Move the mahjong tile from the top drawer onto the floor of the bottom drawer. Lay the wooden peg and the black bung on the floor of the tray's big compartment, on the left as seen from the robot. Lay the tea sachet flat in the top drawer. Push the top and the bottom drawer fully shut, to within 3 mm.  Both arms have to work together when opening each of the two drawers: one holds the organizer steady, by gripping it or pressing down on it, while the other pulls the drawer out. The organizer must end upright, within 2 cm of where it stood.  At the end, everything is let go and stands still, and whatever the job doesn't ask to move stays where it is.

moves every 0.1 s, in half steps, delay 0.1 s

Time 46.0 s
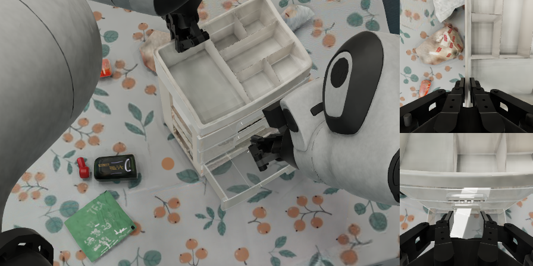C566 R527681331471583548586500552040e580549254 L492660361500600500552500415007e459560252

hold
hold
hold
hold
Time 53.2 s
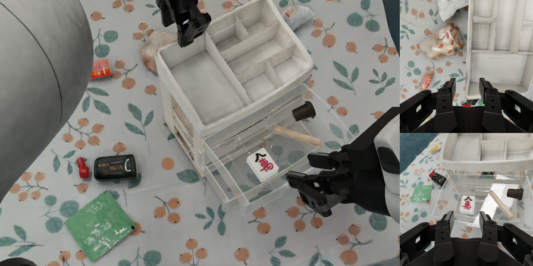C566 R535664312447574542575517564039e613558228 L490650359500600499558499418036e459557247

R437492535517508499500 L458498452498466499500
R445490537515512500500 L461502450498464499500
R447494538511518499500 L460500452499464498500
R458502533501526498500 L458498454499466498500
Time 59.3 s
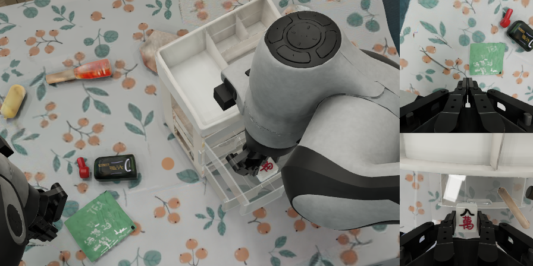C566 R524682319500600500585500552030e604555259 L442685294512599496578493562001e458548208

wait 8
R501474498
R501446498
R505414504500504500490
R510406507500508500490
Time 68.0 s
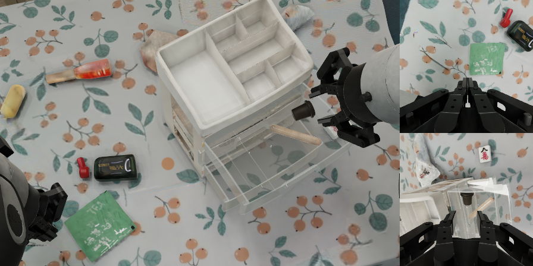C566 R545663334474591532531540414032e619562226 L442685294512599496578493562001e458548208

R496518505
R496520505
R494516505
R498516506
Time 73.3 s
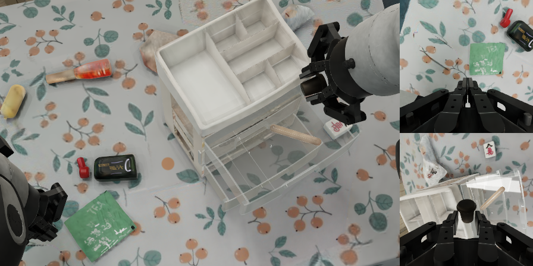C566 R538654338477593529525534409026e624564233 L442685294512599496578493562001e458548208

R434484503480518496490
R439492502480520496490
R435494501480520498490
R435498501480520498490
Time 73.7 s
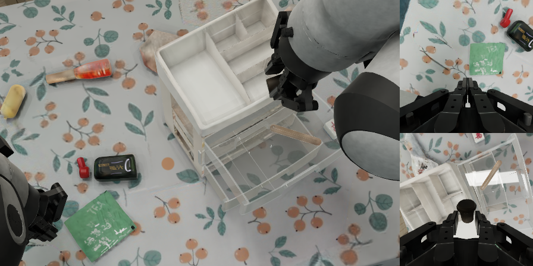C566 R525651338483597518512521403026e614558244 L442685294512599496578493562001e458548208

R434498503480520498490
R436500503480520498490
R434504503479520500490
R460502502487510500490
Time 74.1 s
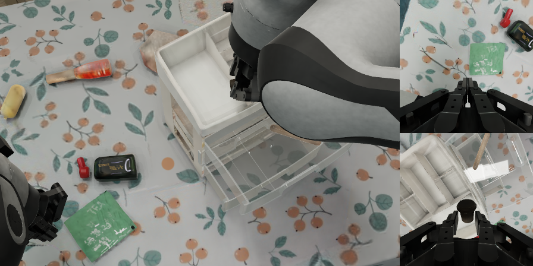C566 R512651339487599506497506400026e600553253 L442685294512599496578493562001e458548208

R480520502494504500490
R492534498495504503490
R487536500
R487528500
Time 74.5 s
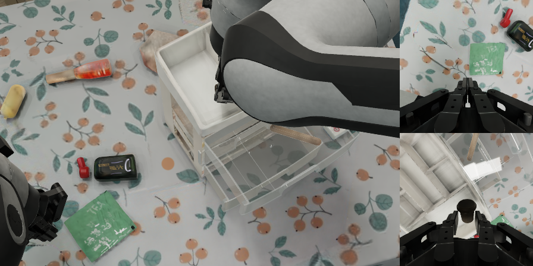C566 R508656339487599502492500400026e592551256 L442685294512599496578493562001e458548208

R494522500
R500522500
R496520501
R496512501
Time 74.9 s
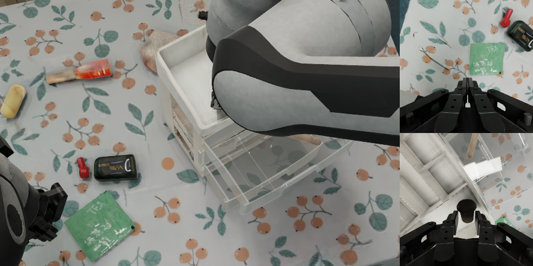C566 R507660339487599502492500400026e588550257 L442685294512599496578493562001e458548208

R498512501
R498514499
R496518499
R496512499
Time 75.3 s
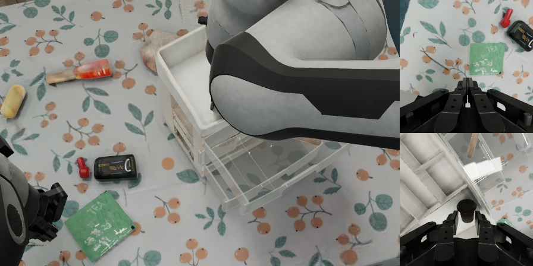C566 R507663339487599502492500400026e586550257 L442685294512599496578493562001e458548208

R496504501
hold
R498498499499500502514
R498500499499500502510
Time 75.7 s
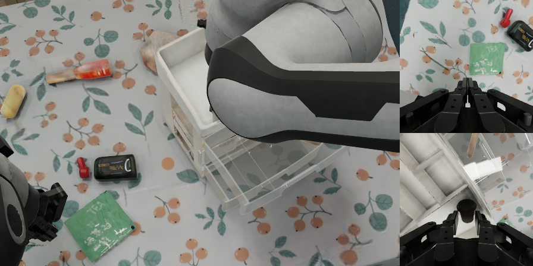C566 R507664339487599502492501400026e585550257 L442685294512599496578493562001e458548208

R498500499499500502510
hold
hold
hold
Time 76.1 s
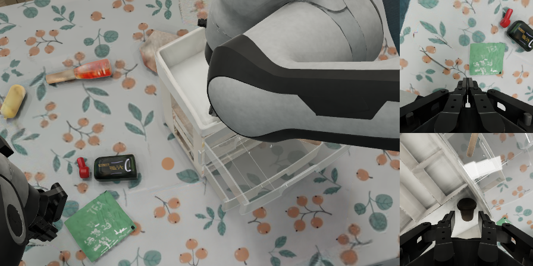C566 R507664339486599501492500400036e586550257 L442685294512599496578493562001e458548208

R500468500
R500434500
R525424495501506496487
R548442487502510492487
R564480482505514489491
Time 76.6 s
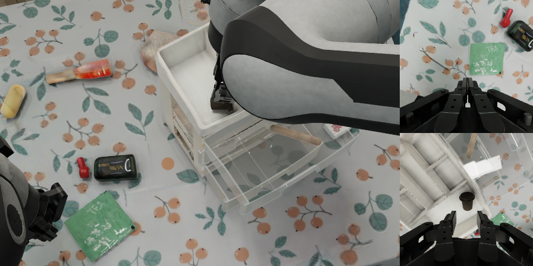C566 R509652339487599502489501401028e594551255 L442685294512599496578493562001e458548208

R567494481505516489500
R570504482505516489500
R569502481505514489500
R564516482505514489500
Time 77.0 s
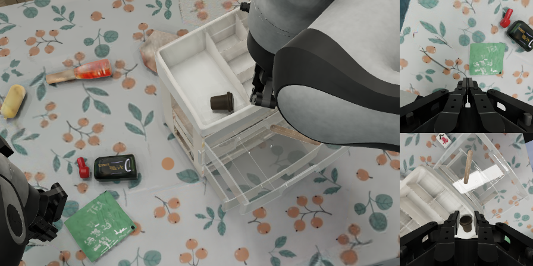C566 R523651335494600506479505402023e604553248 L442685294512599496578493562001e458548208

R560530483505514491500
R546550487504510493500
R536554492504508495500
R518534497503504497500
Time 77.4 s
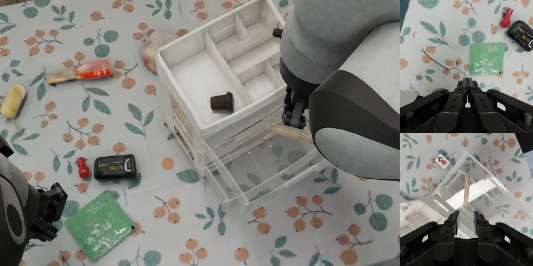C566 R534659332501600508471508405023e608554243 L442685294512599496578493562001e458548208

R514530502502504499500
R514530502
R517540499501504496500
R511528499
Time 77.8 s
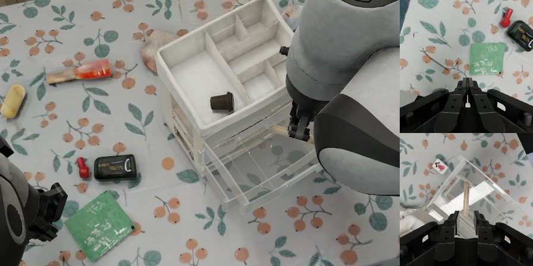C566 R537666331502600509469509405023e606554243 L442685294512599496578493562001e458548208

R506518502e497498510
R505516504
R503518503
R501514502
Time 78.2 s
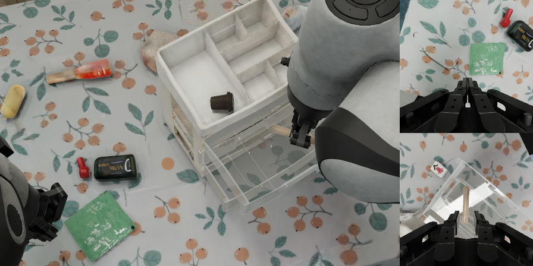C566 R538670331503600509468510406023e604553245 L442685294512599496578493562001e458548208

R501514502
R504514501
R503516503
R501510502
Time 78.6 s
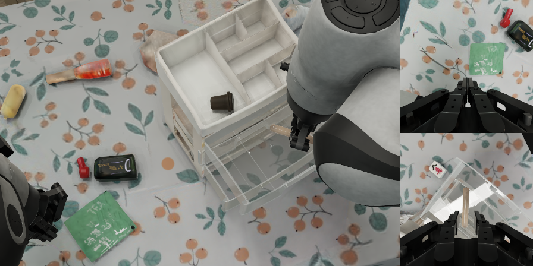C566 R539673331503600509468510406023e602553246 L442685294512599496578493562001e458548208

R501504502
hold
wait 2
R501512502502502499500
R503522505
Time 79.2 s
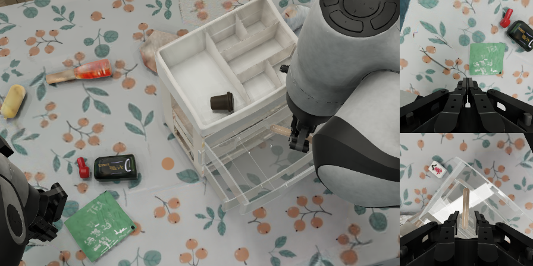C566 R539674331503599510468510406023e601552247 L442685294512599496578493562001e458548208

R501524504
R499518504
R499514504
R501516502
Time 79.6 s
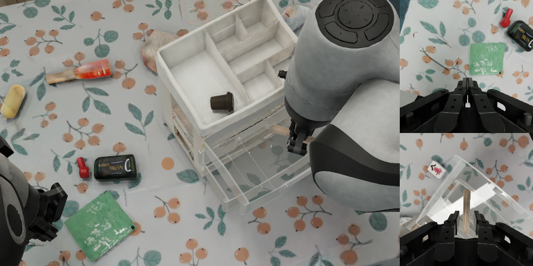C566 R539678332504599510467511406023e598551249 L442685294512599496578493562001e458548208

R499514502
R498512501
R499514502
R499516502
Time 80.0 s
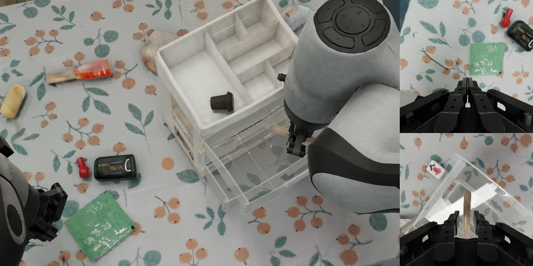C566 R539681332504599510467511406023e595551250 L442685294512599496578493562001e458548208

R498510499
R498504499500500500476
R500500500500502500476
R500500500500502500480
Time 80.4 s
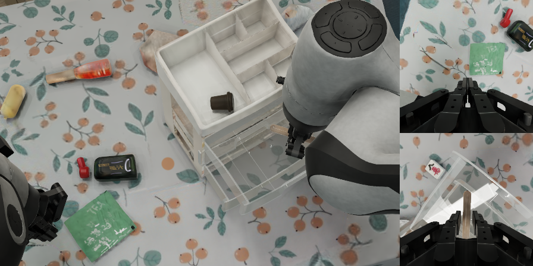C566 R539683332504599510467511406016e593550251 L442685294512599496578493562001e458548208

R500500500500500500488
R500500500500500500488
R500500500500500500488
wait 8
R499474498
R497446495
R501410496
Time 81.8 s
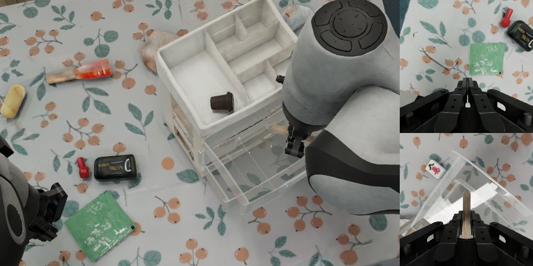C566 R538680332503599511467511406012e596551250 L442685294512599496578493562001e458548208

R505398497
R491404503498500499490
R476412509
R456442520494502498490
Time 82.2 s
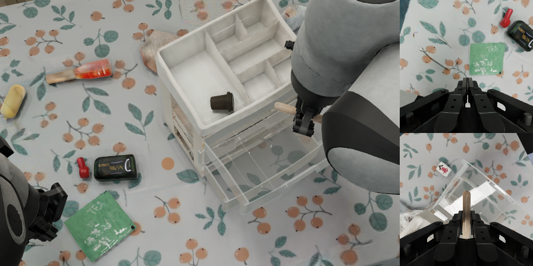C566 R537660332503599511467511406012e608554242 L442685294512599496578493562001e458548208

R446464525494504500490
R439488529494504500490
R439492534496504501490
R440494532495504503490
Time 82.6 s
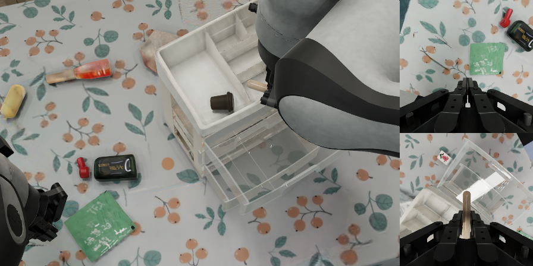C566 R526653337503600507464508407012e599552248 L442685294512599496578493562001e458548208

R439496534495502503490
R440498532495502503490
R438498533496504501490
R438500533494504500490
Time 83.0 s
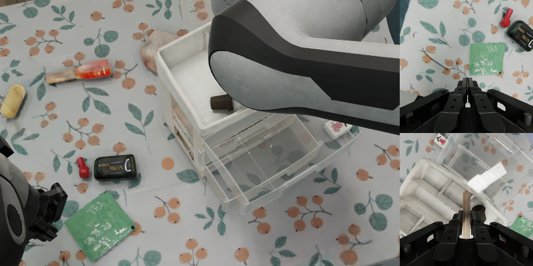C566 R513653344501600504462504408012e584550254 L442685294512599496578493562001e458548208

R438500533494502500490
R466498521
R479514513498502501490
R486530506
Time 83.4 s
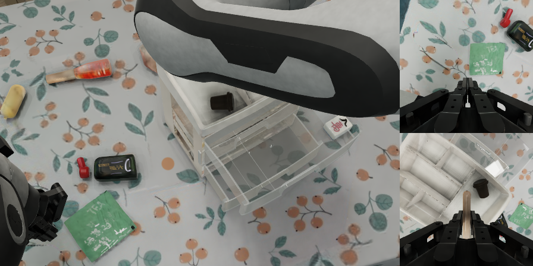C566 R502654349501600501460501408012e567550257 L442685294512599496578493562001e458548208

R482532511
R486528506
R498516501
R504518501
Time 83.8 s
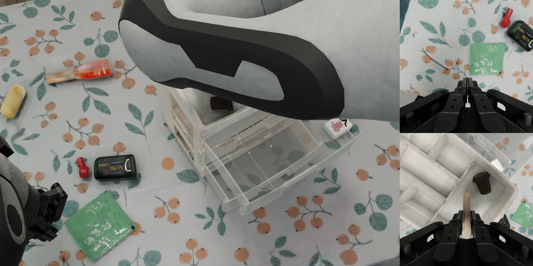C566 R500660350501600501460501409012e561551258 L442685294512599496578493562001e458548208

R502518501
R499514502
R499510502
R500512500
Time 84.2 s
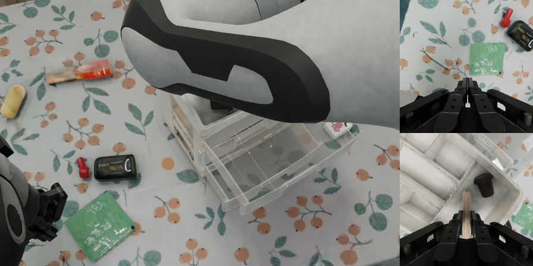C566 R500663350501600501460501409012e559552258 L442685294512599496578493562001e458548208

R500514500
R500510500
hold
hold
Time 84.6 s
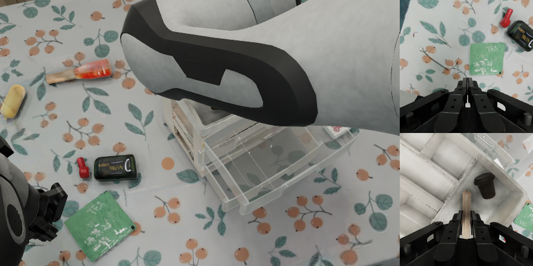C566 R500666350501600501460501409012e557552258 L442685294512599496578493562001e458548208

R500498500499500502514
R500496500499500502510
R500498500500500500510
hold
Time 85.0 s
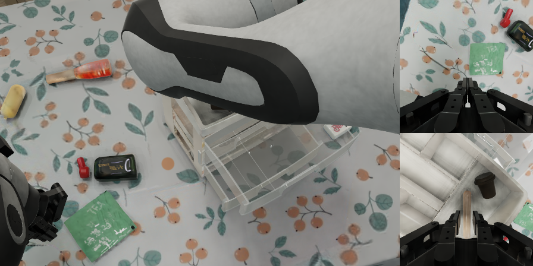C566 R500666350500600500459500409021e557552258 L442685294512599496578493562001e458548208

hold
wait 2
R500472500 L500518500
R500446500 L501538498
R490426491498492501478 L502554501501500502499
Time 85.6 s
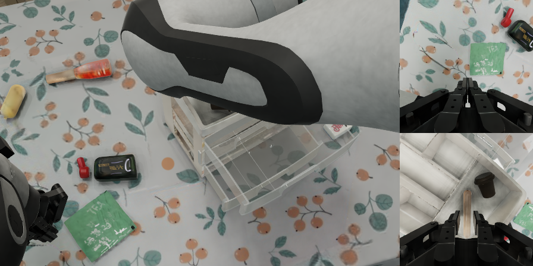C566 R500663350500600501460501409022e559552258 L442687294512599496578493563001e458548210

R487436481498488499478 L504550501
R486462483500490500482 L503532503
R483478480500488500491 L502528501
R483484480500484500500 L501530502
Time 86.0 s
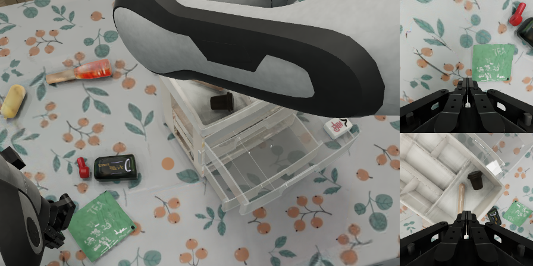C566 R497651347500600500467500406001e566550257 L442696293511599496578494563001e455548219

R480486477500486500500 L502532501
R484488483500490500500 L503524503
R491492489500492500499 L503514503
R491492489500492500499 L503512503
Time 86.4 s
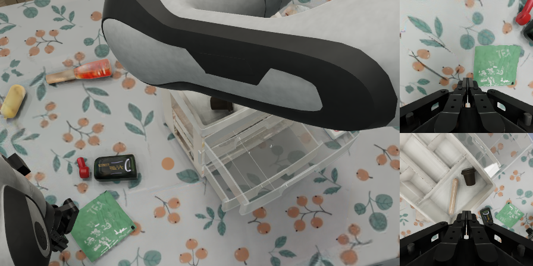C566 R494649344500600500475500403001e568550256 L442701293511599496578494563001e453549225

R489492488500492500499 L501514502502500501499
R491492489500492500499 L501514502
R492492491500494500499 L502514501
R493492489500494500499 L502514501
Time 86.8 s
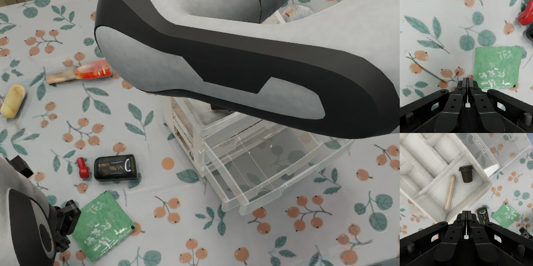C566 R492648342500600500480500402001e569550256 L442704293511599497578494562001e452550228

R494494494 L501510502
R497496497 L501504502
hold
hold
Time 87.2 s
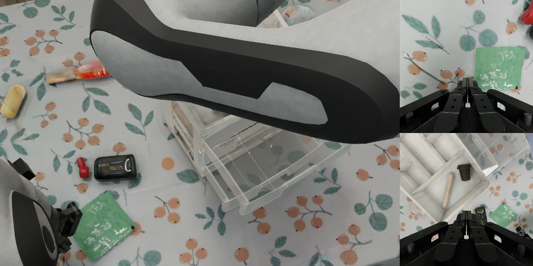C566 R491647340500600501483501402001e569550256 L442705293511599497578494562001e452551230

hold
Re500500500
R498500499499498502499e502500501
R494502498501496502499e501500502
R488506498501494504499e503500503
R484510497503494505499e503500505
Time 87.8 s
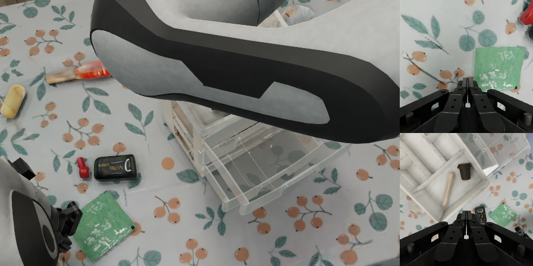C566 R490647340499600501484501401001e569550256 L443705293511599497578493562001e452551230

R484512499502492507499e504502507
R482512497502490507499e506502508
R480514496502490507499e505502510
R476518495504490507499e503502511
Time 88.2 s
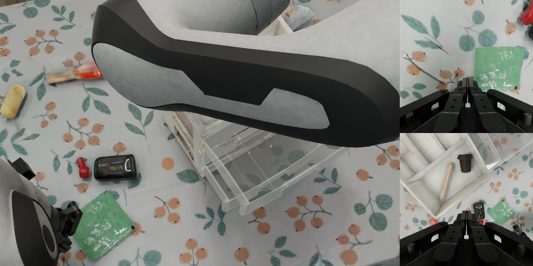C566 R487649340495600502490501400001e570550257 L443705293511599497578493562001e452551230

R475522494503488509499e502502513
R475526494501488509499e502504515
R473526492501488509499e501504517
R470530489503486509499e499504518
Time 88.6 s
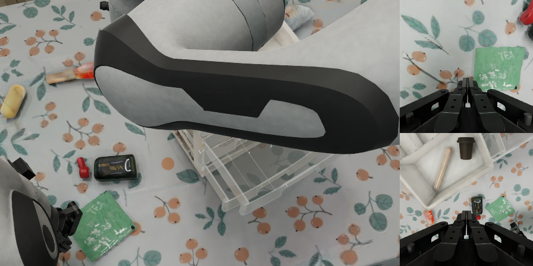C566 R481653338489599503498503400001e570550260 L443705293511599497578493562001e452551230

R469536486503486509499e497506518
R471540485502486507499e494506521
R471542485502484507499e489508522
R472544483504484507499e487508521
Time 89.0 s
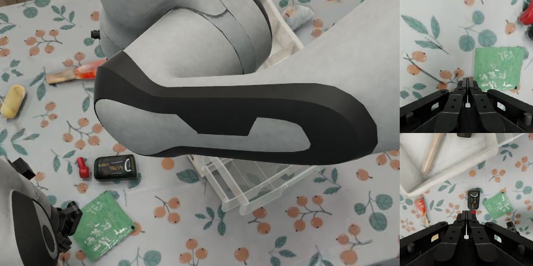C566 R475661335484599503509504400001e569552264 L443705293511599497578493562001e452551230

R475550480504484507499e485508521
R475554478503484505499e479510521
R477554478503484503499e475510520
R480554477505484504499e472510516
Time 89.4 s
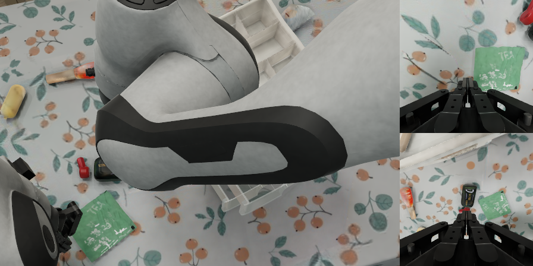C566 R470671330480598502521507402001e566553268 L443705293511599497578493562001e452551230

R484554476506484502499e471510512
R487554475506484502499e468510509
R488552478506486500499e466510508
R492550479508486500499e467510505
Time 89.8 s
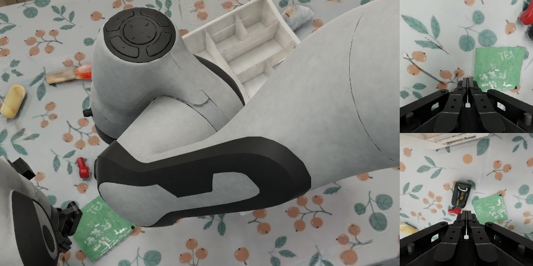C566 R467682324479598503532510406001e560555270 L443705293511599497578493562001e452551230

R496548480508484500499e466510502
R497544482510484501499e465508498
R500540485511486499499e464508493
R500536485511488499499e467508492
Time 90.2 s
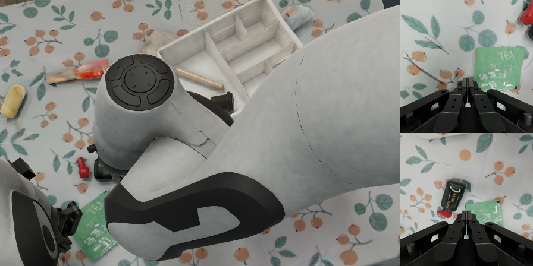C566 R466692319479598506543515411001e553557271 L443705293511599497578493562001e452551230

R502530488509488499499e469508491
R502526492511488499499e472506489
R502522494511488499499e473506485
R502518494510488501499e475504486
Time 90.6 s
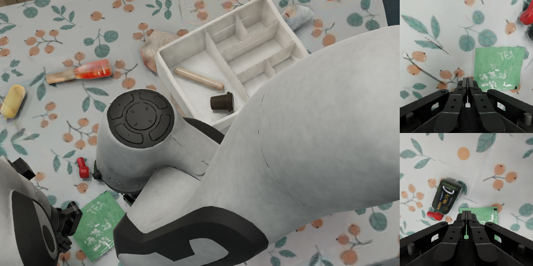C566 R467699316480597510551519416001e547559269 L443705293511599497578493562001e452551230

R503514497508490500499e479504485
R502508501508492500499e483502486
R501506498506494500499e487502488
R500504500506494500499e490502491
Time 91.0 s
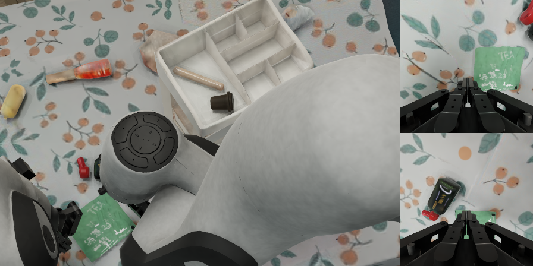C566 R467702315479597514557524421001e543559266 L443705293511599497578493562001e452551230

R501504502504496501499e492502493
Re495500496
Re499500498
hold
